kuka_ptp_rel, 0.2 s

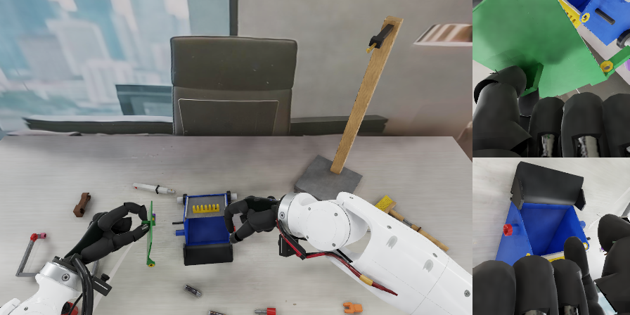R joints -67 -50 39 -99 -13 9 25, 404 -11 126, -39 77 -51, -88 -15 45, 20, tips -15 -133 191, -7 -158 190, -19 -117 104, -8 -115 99, 5 -116 88. L joints 111 -57 -81 -95 13 -29 9, 410 165 170, 20 -98 6, 98 19 -10, 3, tips -8 151 192, -7 157 185, -13 122 113, 1 121 103, 13 122 90. Camera 90 -16 695, 69 -1 -73, -2 -100 0

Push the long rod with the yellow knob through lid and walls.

R: PTP_REL {A1 2.23, A2 2.52, A3 -1.10, A4 -1.95, A5 -4.04, A6 2.67, A7 2.87}
R: GRIP(26.6)
R: SET_thumb({thumb_x -1.1, thumb_y 1.2, thumb_z 0.6})
R: SET_index({index_x -1.3, index_y -2.5, index_z 1.6})
L: PTP_REL {A1 -2.17, A2 1.43, A3 0.72, A4 1.15, A5 4.24, A6 -2.94, A7 -0.20}
L: GRIP(0.0)
